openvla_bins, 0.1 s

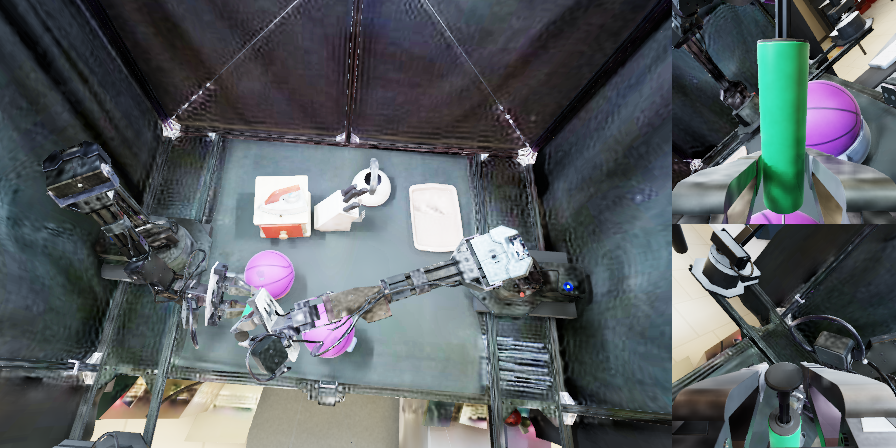R -191 222 739, -89 34 30, -42 -86 -28, 25. L -185 181 862, 97 22 3, -22 93 31, 24. Camera 1042, 2 -39 -92

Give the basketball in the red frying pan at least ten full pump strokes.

128 128 128 128 128 128 0 128 128 128 128 128 128 0
